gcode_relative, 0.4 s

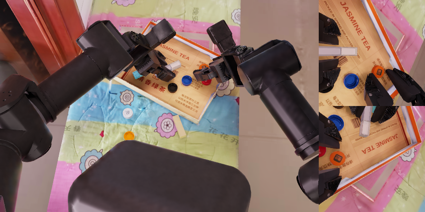R 602 -85 29, 42 36 -83, 64 -77 0, 39. L 590 34 29, 30 -46 -84, -84 -54 0, 27. Camera 51 3 1002, 39 4 -92, 10 -99 0

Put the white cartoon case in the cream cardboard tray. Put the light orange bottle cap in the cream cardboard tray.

T1 G91 G1 X0.5 Y0.2 Z0.1 A-0.1 B0.1 C0.0 S40.5
T2 G91 G1 X0.1 Y0.2 Z0.9 A0.0 B0.0 C0.0 S28.8
